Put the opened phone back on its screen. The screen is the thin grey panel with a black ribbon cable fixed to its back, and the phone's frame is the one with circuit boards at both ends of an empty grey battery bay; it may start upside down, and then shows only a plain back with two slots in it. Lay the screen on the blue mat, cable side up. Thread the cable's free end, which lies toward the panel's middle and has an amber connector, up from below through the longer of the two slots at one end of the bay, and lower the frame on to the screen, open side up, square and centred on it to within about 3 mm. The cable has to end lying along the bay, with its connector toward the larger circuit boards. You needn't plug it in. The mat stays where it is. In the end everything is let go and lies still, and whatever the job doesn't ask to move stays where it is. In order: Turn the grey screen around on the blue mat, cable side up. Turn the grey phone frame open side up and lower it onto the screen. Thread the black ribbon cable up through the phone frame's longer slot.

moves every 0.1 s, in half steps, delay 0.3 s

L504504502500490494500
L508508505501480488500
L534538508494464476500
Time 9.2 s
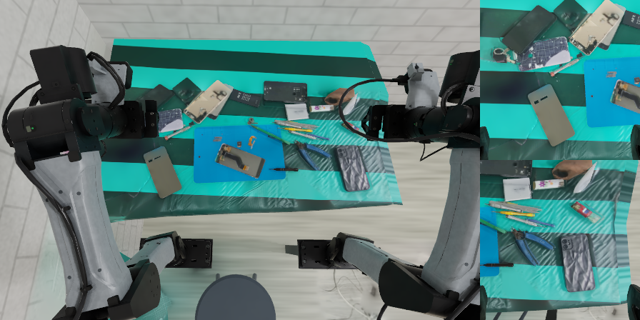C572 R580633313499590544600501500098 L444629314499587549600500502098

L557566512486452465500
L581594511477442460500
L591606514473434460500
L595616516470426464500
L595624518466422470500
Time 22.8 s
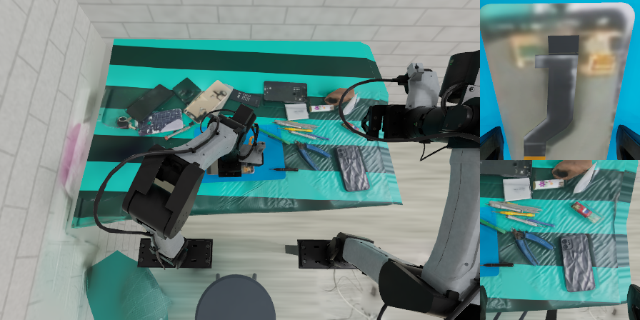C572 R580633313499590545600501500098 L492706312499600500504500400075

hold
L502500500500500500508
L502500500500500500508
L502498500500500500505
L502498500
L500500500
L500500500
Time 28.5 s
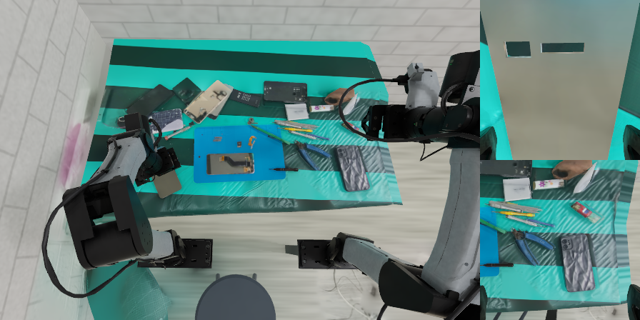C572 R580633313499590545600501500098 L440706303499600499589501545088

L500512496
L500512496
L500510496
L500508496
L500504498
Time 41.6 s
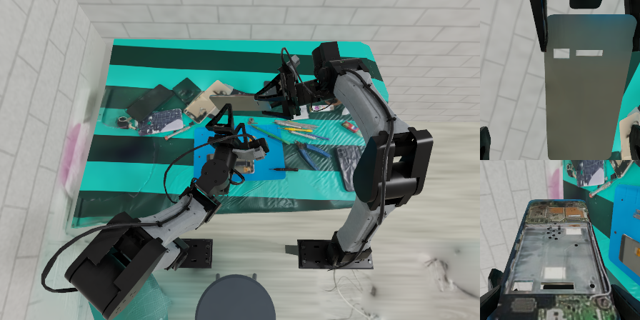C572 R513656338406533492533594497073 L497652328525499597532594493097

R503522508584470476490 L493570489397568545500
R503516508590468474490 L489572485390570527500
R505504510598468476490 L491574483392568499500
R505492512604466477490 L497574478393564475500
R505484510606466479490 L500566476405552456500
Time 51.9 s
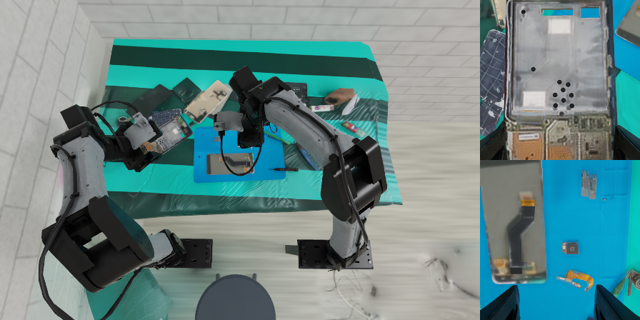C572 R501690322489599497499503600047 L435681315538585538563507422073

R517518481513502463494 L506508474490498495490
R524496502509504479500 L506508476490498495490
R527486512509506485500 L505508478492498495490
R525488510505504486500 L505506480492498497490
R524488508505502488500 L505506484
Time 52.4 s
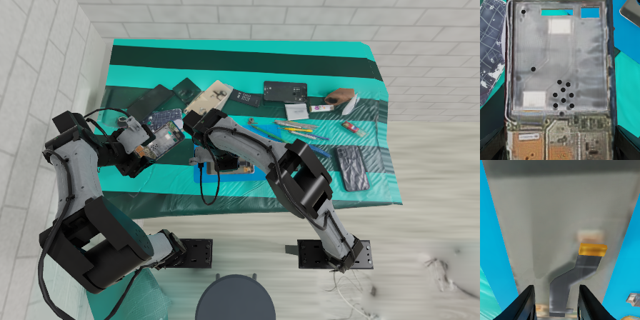C572 R497703311521598499496502600031 L433682312536587535566503425073

R522488507503502488500 L505504490
R522488505503502490500 L502500496
R518488505503502492500
R514494503500502494500
R510494503
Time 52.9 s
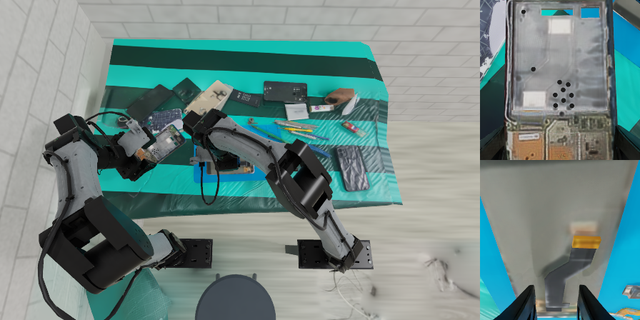C572 R498702312523597501497500600031 L434683309537587532566500425073

R504496502
hold
hold
hold
hold
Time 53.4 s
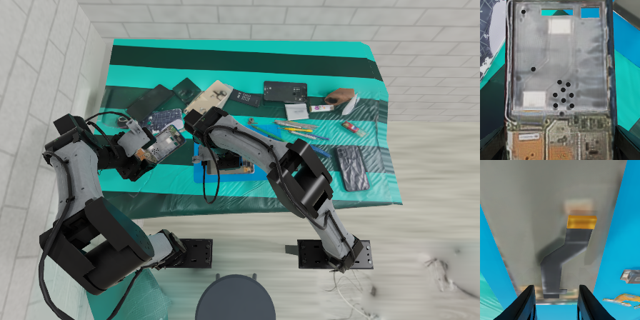C572 R500702313526596501498500600031 L434683309536587532566500425073

R496502502502500502500
R494502504504500504500
R496510500
R500520496
R505526492502500500500
R507522492
R500514496
R500512496
R498506496
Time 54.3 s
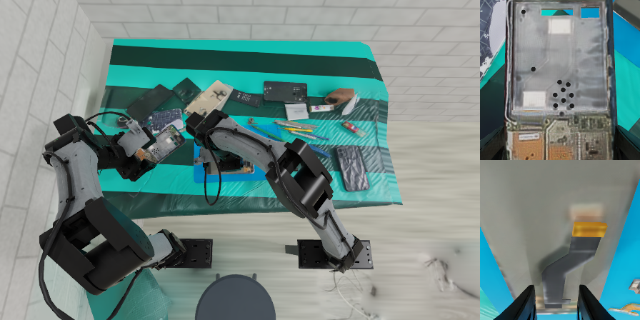C572 R501705312526596501498500600031 L434683309536587532566500425073

R500506498
R500506498
R500506498
R500506496
R500506498
R500506498
R502506500
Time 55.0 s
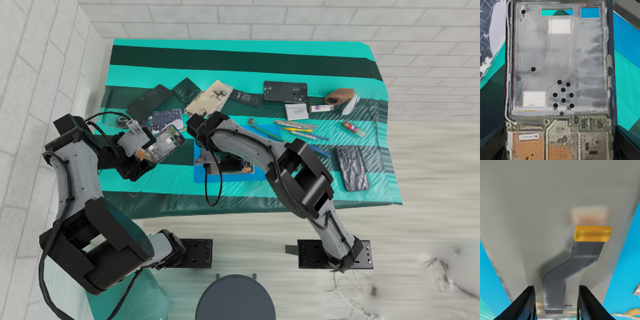C572 R501706312526597502498499600031 L434683309536587532566500425073

R502506500
R502506500
R500504498
R502506498
R502506500
R502504498498500498482
R502504498498500498482
R498504500500500498490
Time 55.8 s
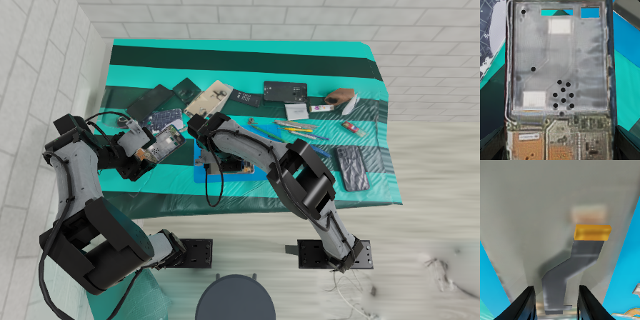C572 R501706312525597502498498600031 L434683309536587532566500425073

R498504500
hold
hold
R500504500500500498507
hold
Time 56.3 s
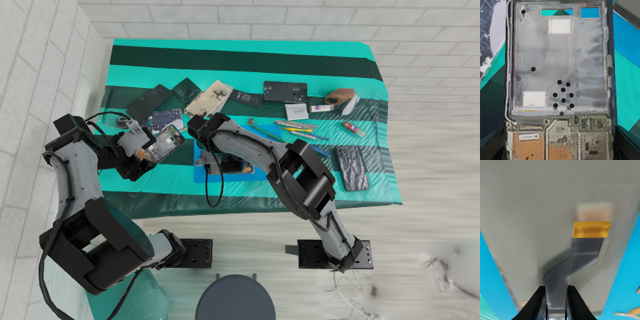C572 R501705311526597502499498600015 L434683309536587532566500425073

hold
hold
hold
hold
hold
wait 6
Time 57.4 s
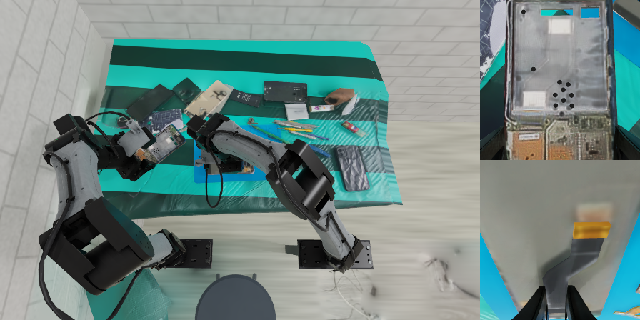C572 R501705311526596502498498600015 L434683309536587532566500425073

R496500502498498504500
R494498504498498506500
R490494503499498512500
R486488503499496516500
R482484505500496524500
R482478505500496532500
R480474507501496540500
R475468508501496546500
R475466508501496550500
R477464509503496552500
R478462507503494552500
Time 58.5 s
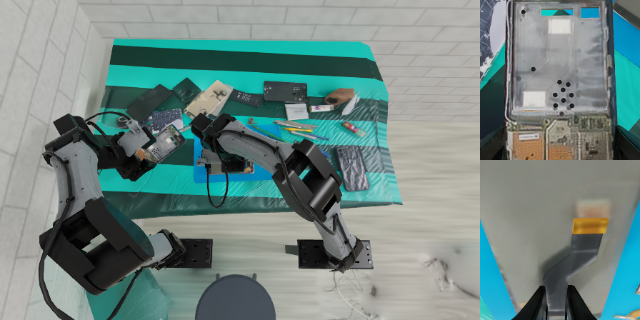C572 R501706312516599502498498600015 L434683309536587532566500425073

R478460507503494552500
R480458507503494550500
R482456507503494552500
R482456505505494552500
R482454505505494552500
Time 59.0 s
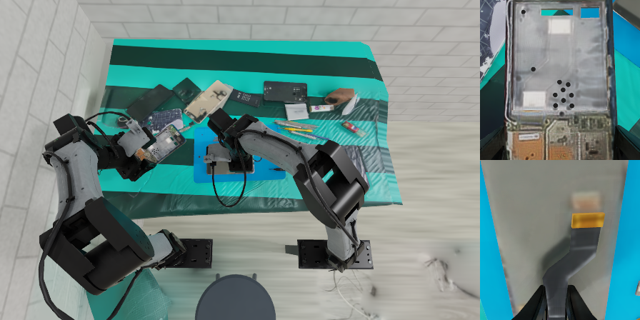C572 R501705312493600500499500600015 L434683309536587532566500425073

R484454505505492550500
R486452505505492550500
R486452503505492550500
R486452503507494551500
R488452503507494551500 L502500500500504500490
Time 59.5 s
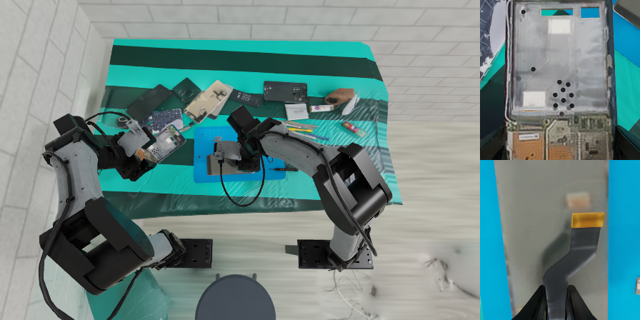C572 R501705312469595499499501600015 L434683309536587532566500425073

R490452503507494551500 L504500500500506500490
R490452503507494551500 L512498501500514500490
R492452503509494551500 L520496501500522500490
R492452501509494549500 L534494504500534500490
R494452502509494549500 L542494507498542500490
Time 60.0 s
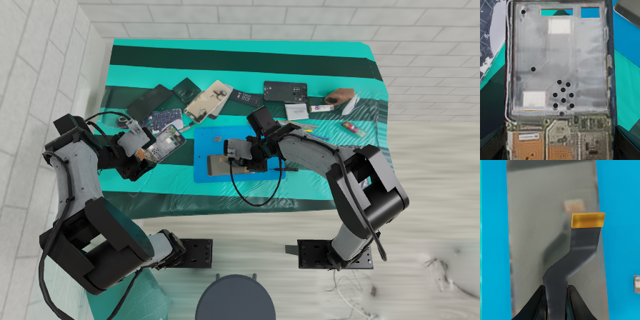C572 R502704312446584497499503600015 L434683309536587532566500425073

R496452502509494547500 L550496505498550500490
R496454502509494547500 L554496504496554500490
R498454502509494549500 L556496502496554500490
R496456500509494549500 L556496500496554500490
R494458500509494551500 L556498498494550498490
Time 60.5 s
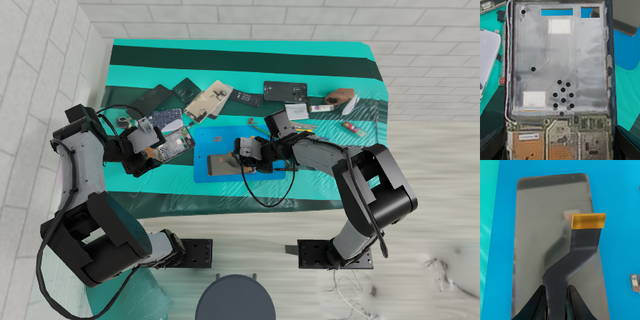C572 R503703312428569497500503600015 L442681312543587523545502411073

R492460499507492549500 L554498496494546498490
R494462500507494545500 L554500496494538498490
R496464500505494540500 L552500495496530500490
R496466498506496534500 L550500495496518500490
R498468498504496528500 L548502499496510500490
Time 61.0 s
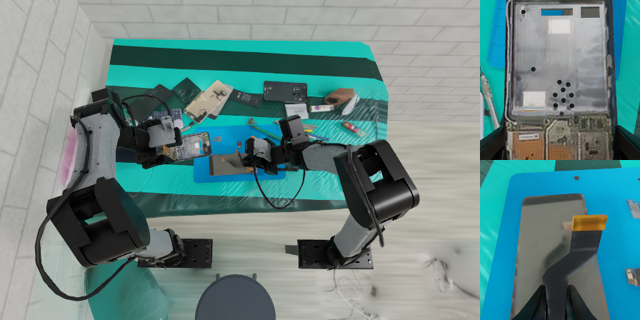C572 R504702312414551498499503600015 L453680314548587510515503401073

R498470498505496522500 L544502499
R498470496505496518500 L540504499
R500472496505498514500 L532504496
R498472496503498512500 L528504494
R498472496503496510500 L524502496
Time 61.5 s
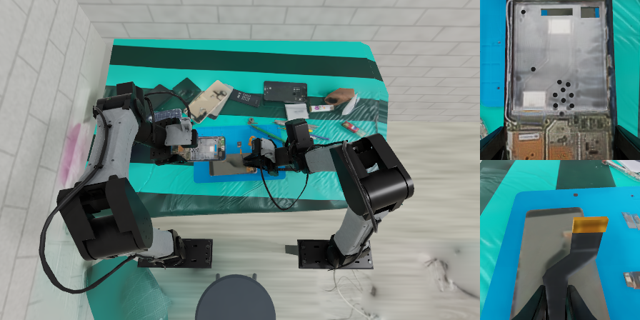C572 R504702312408540498499503600015 L463680315548588504505502400073

R498472496503496510500 L522500495498498500490
R498474496503496508500 L520500493
R498474496503496508500 L521502491496500498490
R498476498504496506500 L521502489
R498478500504498506500 L517502491
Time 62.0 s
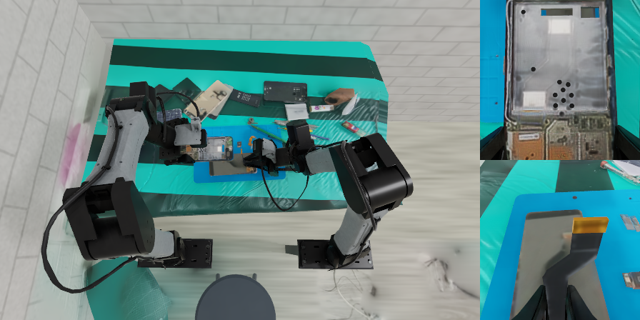C572 R504701312407538499500502600015 L467681315548588504505501400073

R498482500 L513502491
R500488502 L509500493
R500494502 L507498492
R500498504 L507498492
L507498492
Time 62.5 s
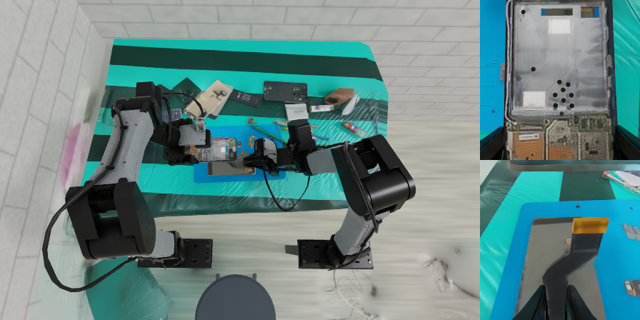C572 R504699311406535498498502600015 L469682314548588503505500400073

L504498494
L504498496
L504498496
L502498498
L502498498
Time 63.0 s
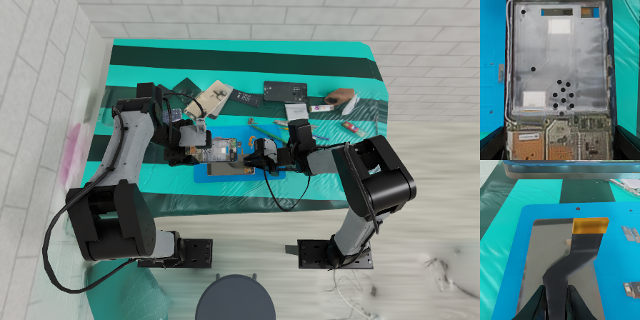C572 R504698311406535498498502600015 L469682314548588503505500400073

hold
hold
hold
hold
L504500502
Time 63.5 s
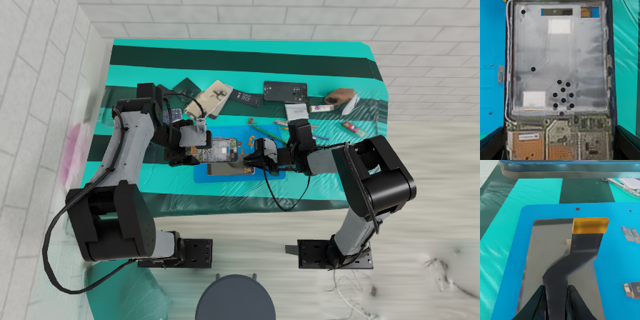C572 R504698311406535498498501600015 L470681314549587503505500400073

L506498504500498500490
L524500506
L538500507502496502490
L548502507502498502490
L546504505
L534506508502498500490
L524508508
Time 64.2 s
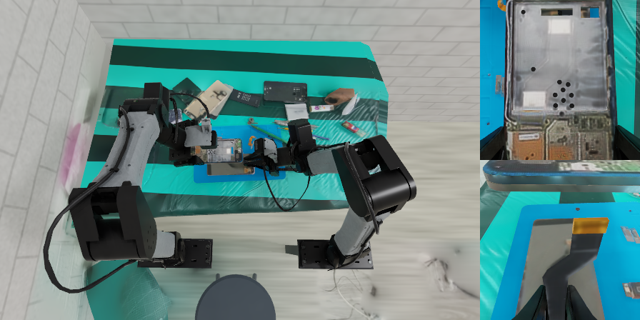C572 R504698311406535498498501600015 L476681313549587501504499400073

L511506509
L505504508
L501502508
L499502510
L499500508
